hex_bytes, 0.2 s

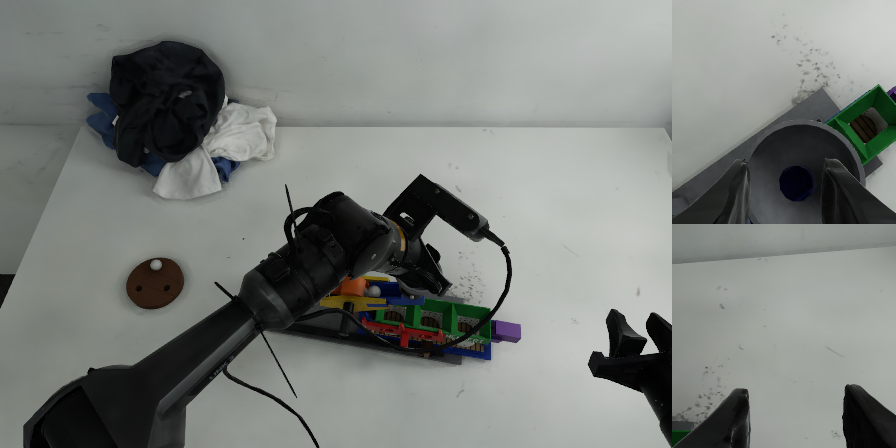R 349 512 217, 11 42 90, 99 -2 -12, 36. L 106 532 322, 43 81 40, 69 -1 -73, 30. Camera 774, 0 82 57, 100 0 0

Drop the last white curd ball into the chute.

800800800800800800A0A7685D37A08CC7E36A0B1C
